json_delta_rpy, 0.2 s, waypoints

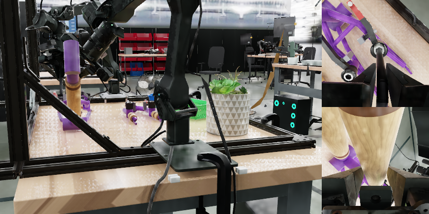R -228 -154 186, -57 38 -73, -63 36 69, 34. L -260 84 168, -2 -35 -94, -68 69 -24, 11. Camera -283 -1223 269, 30 94 -17, 95 -30 0

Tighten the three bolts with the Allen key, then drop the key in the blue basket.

{"right": {"position": {"x": -0.1, "y": 0.0, "z": 0.1}, "rotation": {"roll": 0.0, "pitch": 0.1, "yaw": 0.0}, "grip": 0.00}, "left": {"position": {"x": -0.3, "y": 0.3, "z": -0.3}, "rotation": {"roll": 0.9, "pitch": -7.8, "yaw": -19.1}, "grip": 0.00}}
